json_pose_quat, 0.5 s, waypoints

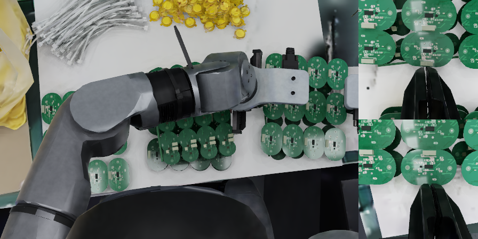R 206 -284 19, 5 41 -91, 99 -14 -1, 0. L 226 -141 22, -4 -39 -92, -99 11 0, 0. Camera 100 -2 726, 15 -1 -99, -6 -100 0
{"right": {"position": [0.206, -0.284, 0.019], "rotation": [0.139, -0.739, -0.640, -0.155], "gripper": 0.000}, "left": {"position": [0.226, -0.141, 0.022], "rotation": [0.150, 0.653, -0.729, 0.136], "gripper": 0.000}}

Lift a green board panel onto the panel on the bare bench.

{"right": {"position": [0.207, -0.278, 0.064], "rotation": [0.146, -0.728, -0.650, -0.160]}, "left": {"position": [0.222, -0.146, 0.068], "rotation": [0.160, 0.654, -0.726, 0.140]}}
